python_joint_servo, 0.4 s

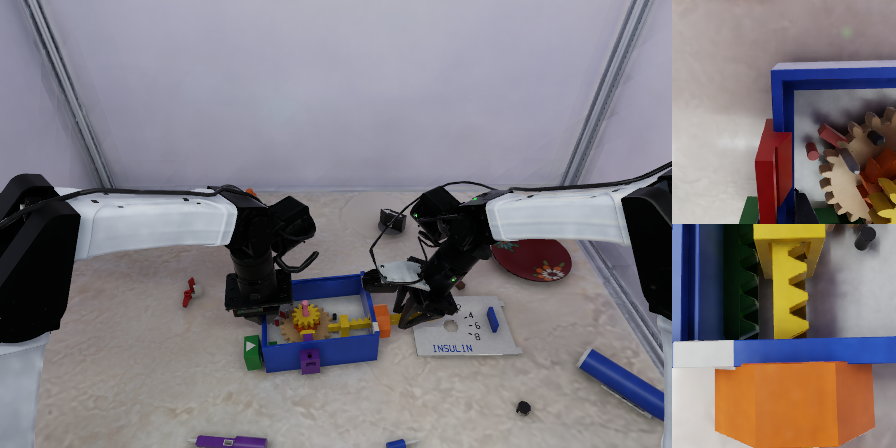R joints 33 115 81 -42 -26 -60, 306 -103 62, -7 48 -87, 99 13 -2, 30. L joints -45 116 89 -58 -6 -52, 301 132 67, 13 2 -99, 13 -99 0, 8. Camera -169 10 665, 77 0 -64, 0 -100 0
right.servo_j([0.570, 2.003, 1.407, -0.737, -0.448, -1.052])
right.gripper.move(0.030)
left.servo_j([-0.782, 2.026, 1.549, -1.011, -0.113, -0.900])
left.gripper.move(0.008)

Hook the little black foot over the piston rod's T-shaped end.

right.servo_j([0.547, 1.917, 1.490, -0.920, -0.445, -1.024])
left.gripper.move(0.004)
